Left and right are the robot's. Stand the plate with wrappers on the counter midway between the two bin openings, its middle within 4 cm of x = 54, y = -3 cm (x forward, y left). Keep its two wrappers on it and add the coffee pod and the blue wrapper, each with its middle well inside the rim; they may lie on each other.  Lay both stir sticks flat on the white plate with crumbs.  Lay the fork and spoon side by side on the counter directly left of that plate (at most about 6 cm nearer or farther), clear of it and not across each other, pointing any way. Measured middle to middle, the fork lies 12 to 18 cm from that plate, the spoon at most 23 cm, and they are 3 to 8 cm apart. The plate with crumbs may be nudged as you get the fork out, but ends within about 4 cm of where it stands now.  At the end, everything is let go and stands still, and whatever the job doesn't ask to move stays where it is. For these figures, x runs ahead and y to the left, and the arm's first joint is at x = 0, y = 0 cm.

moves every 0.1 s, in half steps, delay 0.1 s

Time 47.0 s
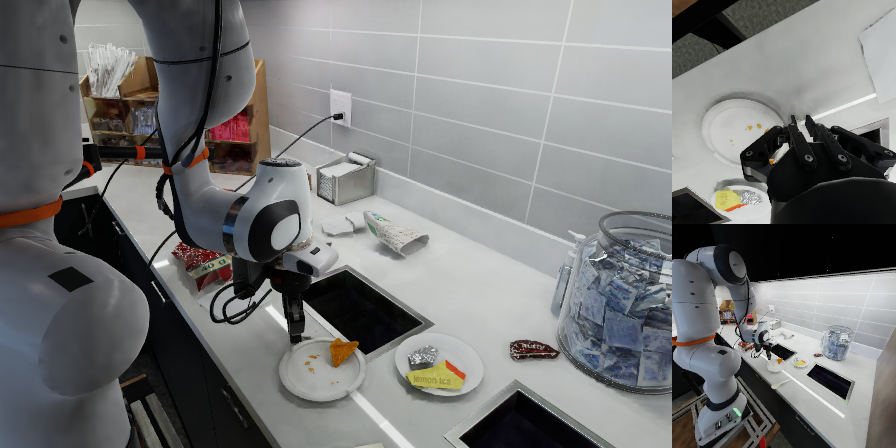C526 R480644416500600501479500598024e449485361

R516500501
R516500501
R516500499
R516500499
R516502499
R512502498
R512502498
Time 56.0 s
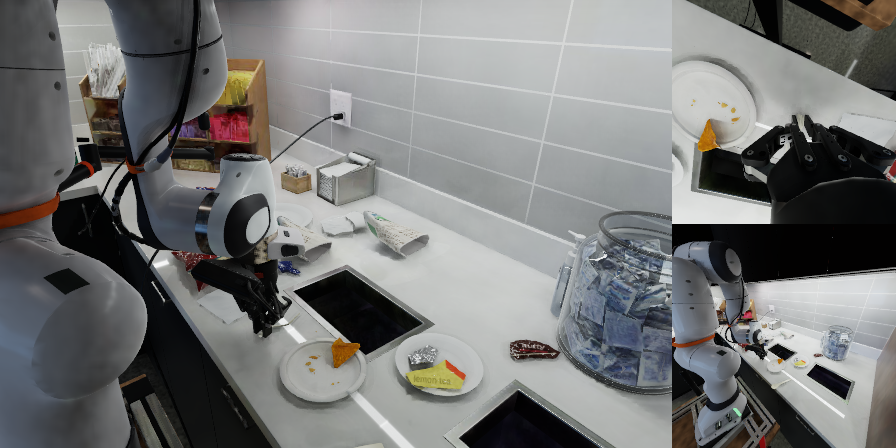C526 R465642417500600500416500554020e445483358

hold
R501476504
R501454504502502500500
R500432533506512499540
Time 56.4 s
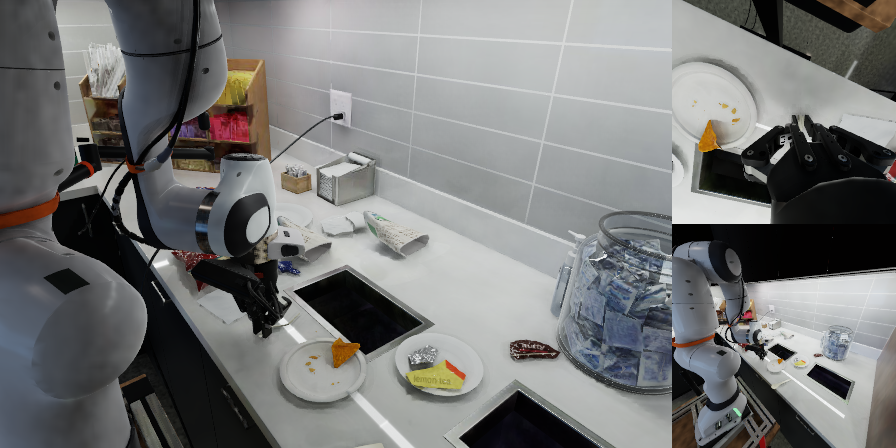C526 R465641417500600499416500554020e444482357

R499418559510520498540
R497434582512524498540
R495458594510524500531
R492482599509522502522
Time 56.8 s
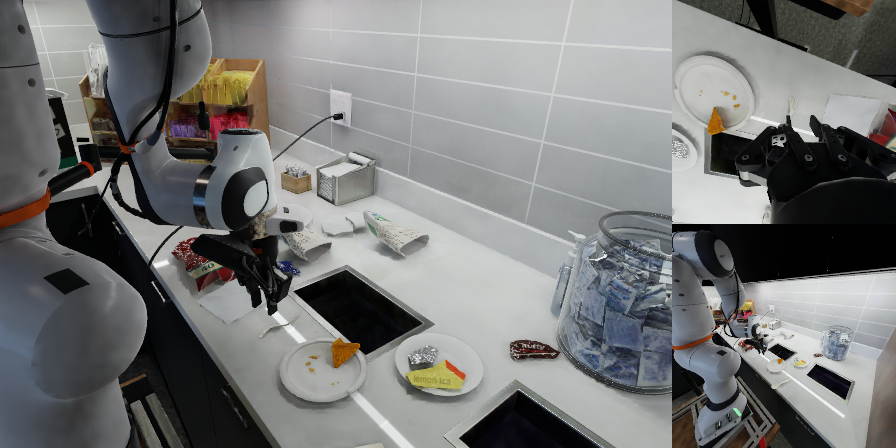C526 R466631427502600504421499562048e441480353

R492500579505516503514
R491512583505516503505
R492516589505516503500
R492518601506518501500
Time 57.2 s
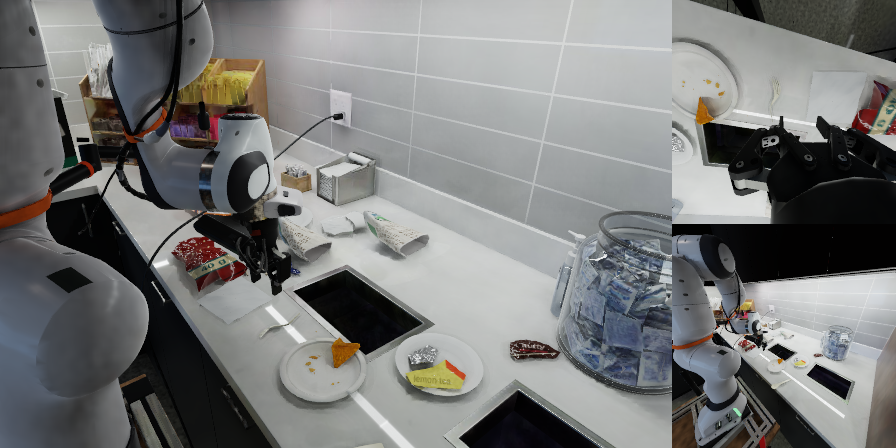C526 R465629438502600507427497569062e441481356

R495518584504512501500
R498518588504514501500
R501518591504514501500
R502516601506518501500
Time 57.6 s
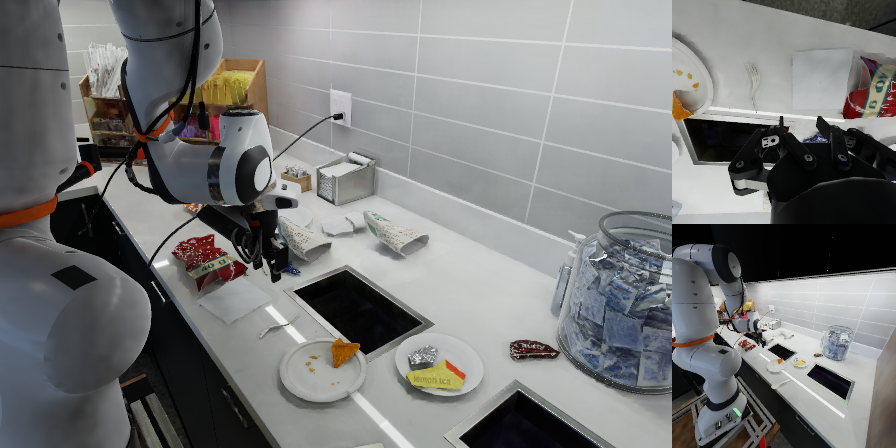C526 R464629450503599510433494574062e443484362

R501518583504514501500
R501522583504512501500
R500526577502512500500
R502524575502512500500
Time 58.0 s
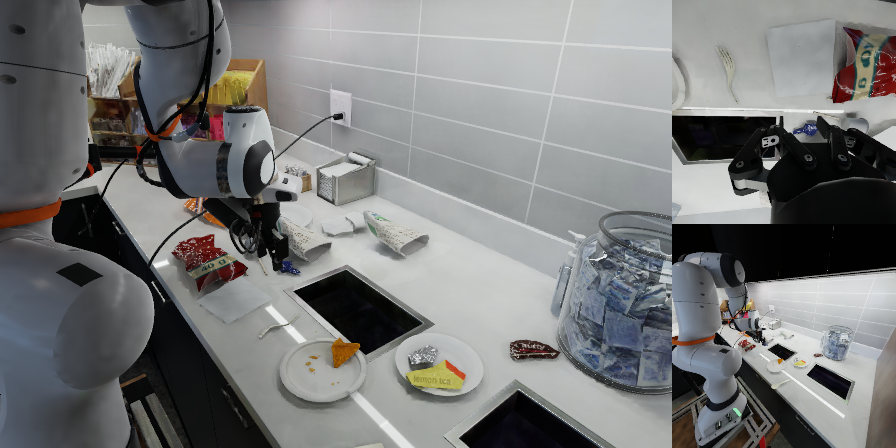C526 R464629461504599513438492578062e445487368

R501524569502510500500
R500524557502508500500
R502524546502506500500
R501522540502506500500
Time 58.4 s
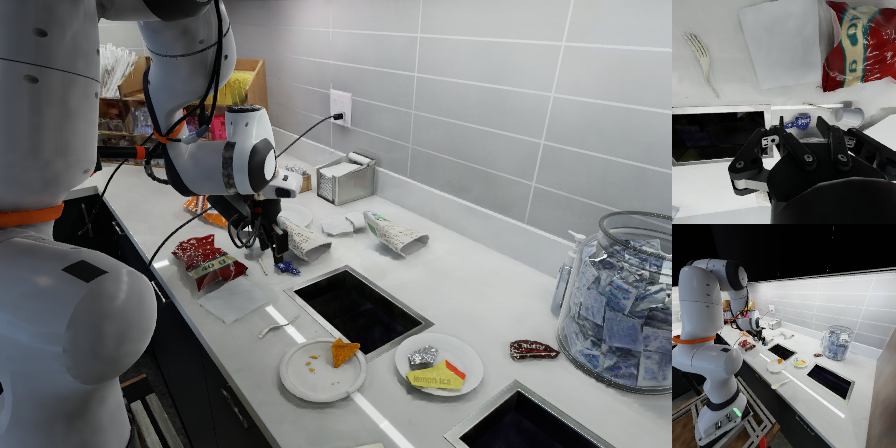C526 R464630469505599515442490581062e445490373

R502520534
R502520532500504500500
R502520530500504500500
R499520529
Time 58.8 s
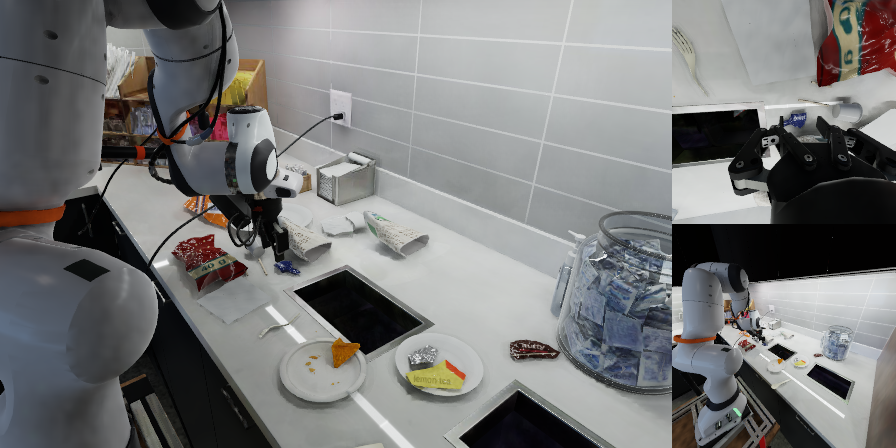C526 R464631473505599516444490582062e445492376

R499520529500504498500
R500518522
R499518516
R500516510
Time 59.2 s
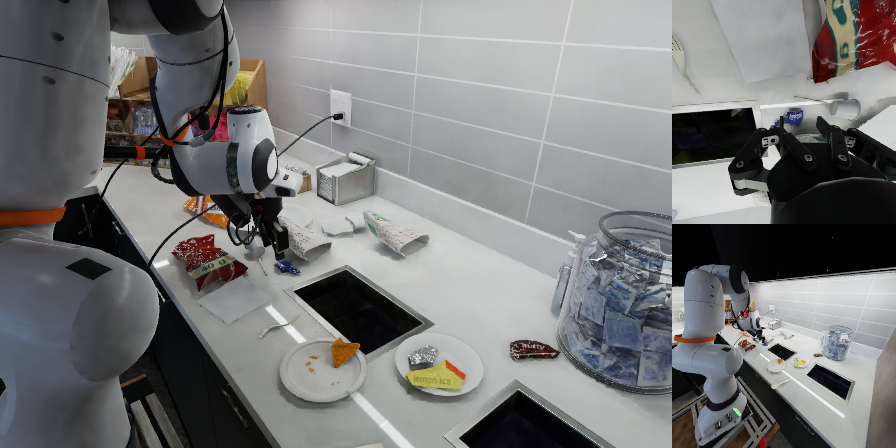C526 R464631476506599516445490583062e445493378

R501514508
R501514508
R501514506
R499514506
R499514506
R499514506
R499514506
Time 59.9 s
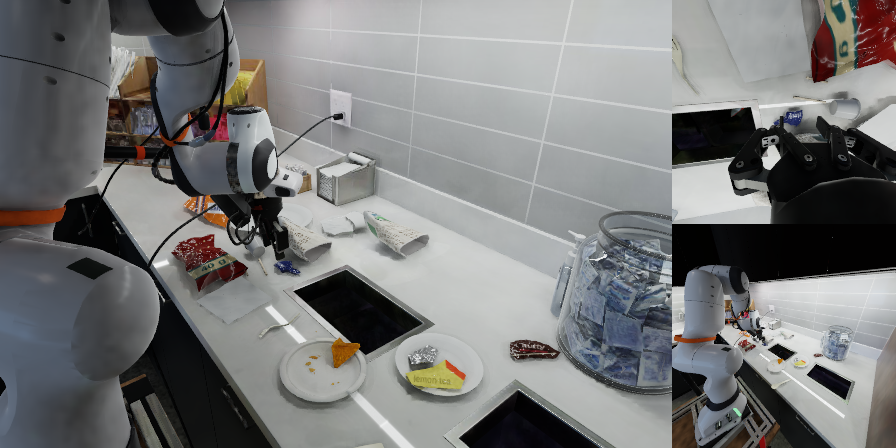C526 R464632476506599516446490583062e445494378

R499514506
R501510504
R501506504
hold
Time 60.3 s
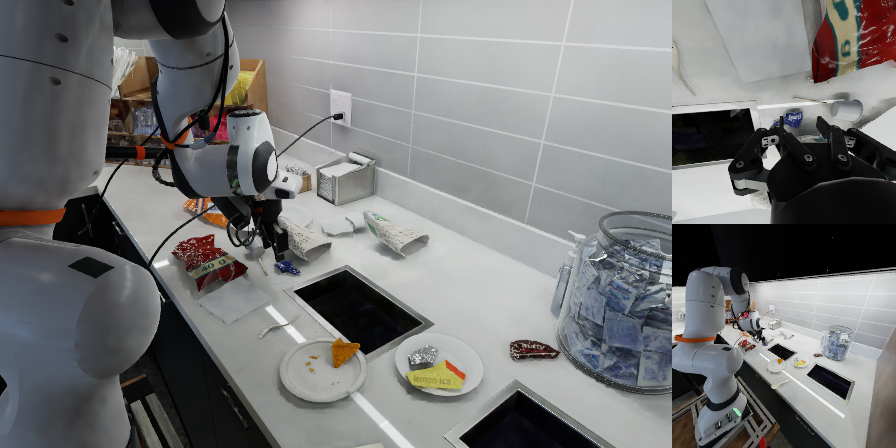C526 R464633476506599515445490583062e445495379

hold
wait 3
R504510501500506500492
R509520502498510498492
R511528504496514499494
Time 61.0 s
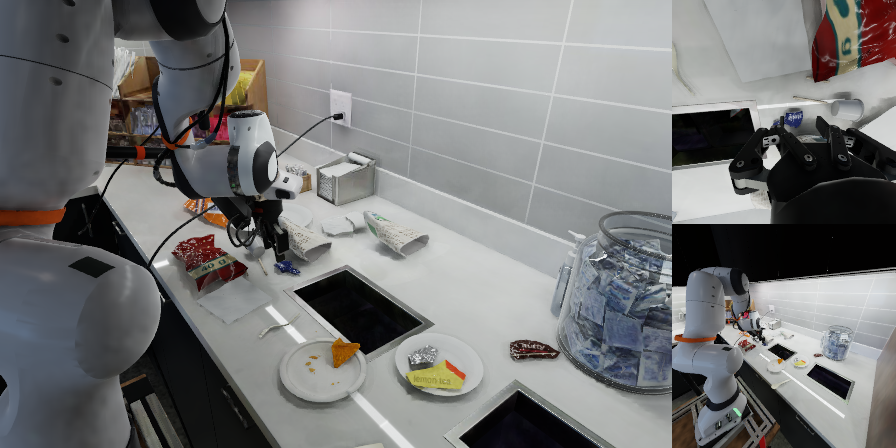C526 R464634476506599515447491584053e445496380

R509534506495514497500
R505526507496510499500
R503526508498506498500
R503522506
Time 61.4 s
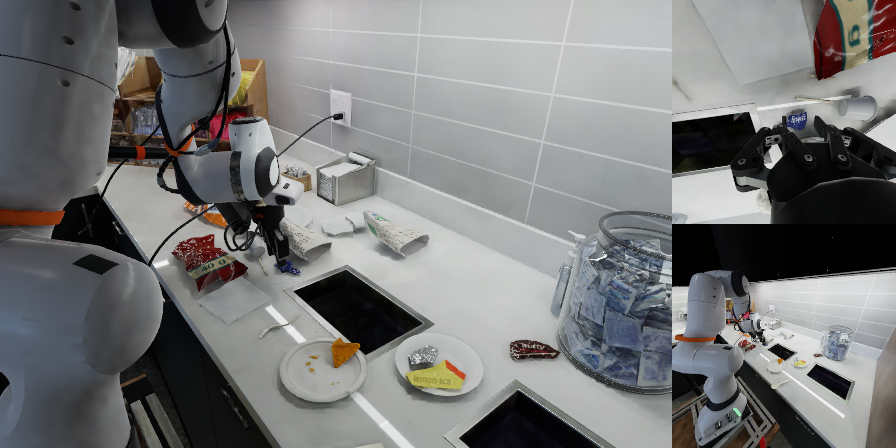C526 R465638477508599513452493587054e444498383

R505522503
R504516501
R503516504
R501516504
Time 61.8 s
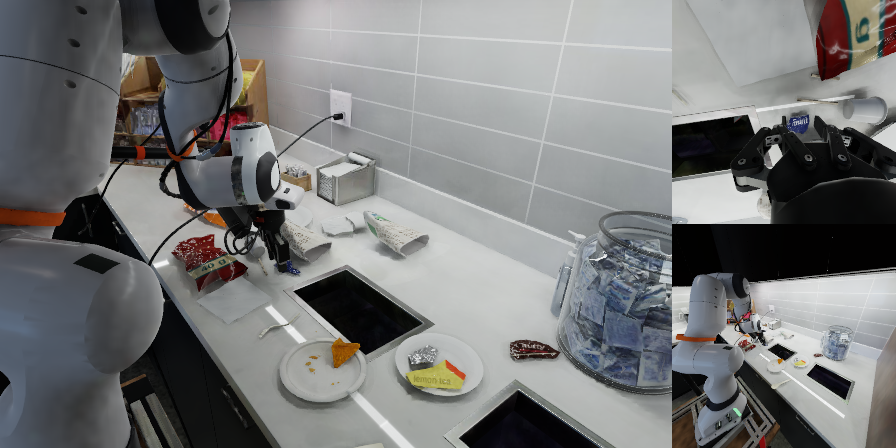C526 R466641477508599511453494588054e444500385

R499518504
R499516506
R499512506
R501506508
